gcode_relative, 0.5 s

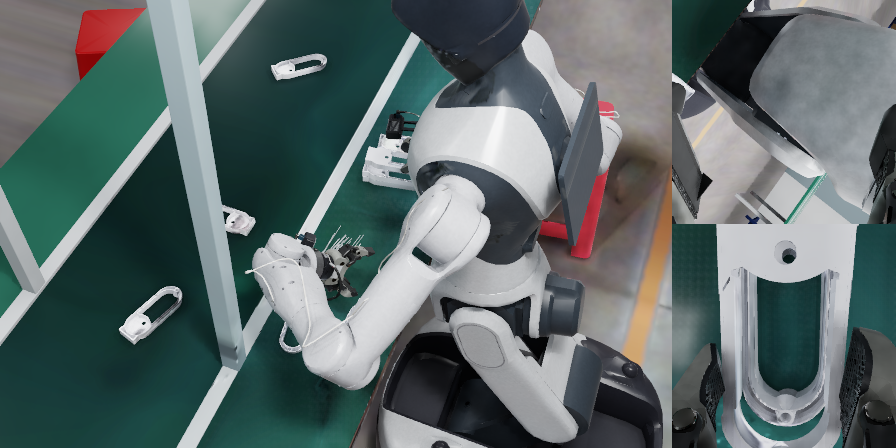R 237 -317 78, 54 11 -84, 20 -98 0, 62. L 199 100 148, -52 -61 -60, -20 -60 78, 87. Camera -171 1147 1670, 24 -58 -78, -92 -38 0

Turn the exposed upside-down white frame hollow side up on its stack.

T1 G91 G1 X-1.0 Y-0.4 Z-2.2 A0.0 B0.0 C0.0 S20.1
T2 G91 G1 X4.5 Y-16.3 Z10.5 A1.9 B11.6 C9.5 S88.1
